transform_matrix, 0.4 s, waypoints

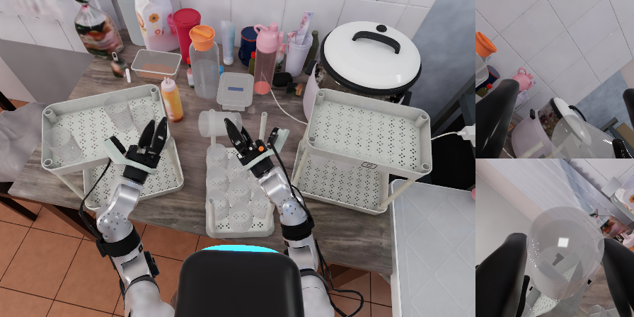R 412 7 353, 77 56 30, 54 -33 -77, 49. L 393 170 375, 90 -32 29, -42 -52 74, 73. Camera -4 6 907, 51 -1 -86, 1 -100 2
right matrix: 0.331 0.541 0.773 0.412 -0.759 -0.334 0.559 0.007 0.560 -0.772 0.300 0.353; gripper: 0.049
left matrix: 0.088 -0.424 0.901 0.393 0.790 -0.522 -0.322 0.170 0.607 0.740 0.289 0.375; gripper: 0.073

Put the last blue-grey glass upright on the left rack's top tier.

right matrix: 0.387 0.556 0.735 0.392 -0.870 -0.044 0.491 0.006 0.306 -0.830 0.467 0.389; gripper: 0.036
left matrix: 0.309 -0.627 0.715 0.363 0.882 -0.092 -0.462 0.117 0.355 0.774 0.524 0.369; gripper: 0.074
